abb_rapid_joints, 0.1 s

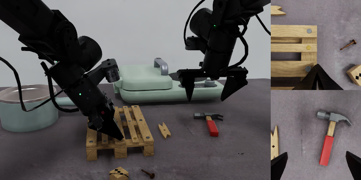R joints 17 98 75 -47 6 16, 375 -206 94, 35 1 -94, -1 -100 -1, 87. L joints -34 101 64 -32 29 50, 271 28 58, -1 -57 -82, -100 -2 3, 0. Camera -227 59 315, 94 -13 -30, -13 -99 0
T_ROB_R: MoveAbsJ [16.7,98.4,75.1,-46.8,5.8,16.4], vmax, fine, tool0;
T_ROB_R: g_MoveTo 86.9;
T_ROB_L: MoveAbsJ [-34.0,101.1,63.6,-32.3,28.6,49.9], vmax, fine, tool0;
T_ROB_L: g_MoveTo 0.0;

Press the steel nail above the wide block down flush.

T_ROB_R: g_MoveTo 87.7;
T_ROB_L: MoveAbsJ [-37.5,104.0,73.5,-42.6,18.7,46.8], vmax, fine, tool0;
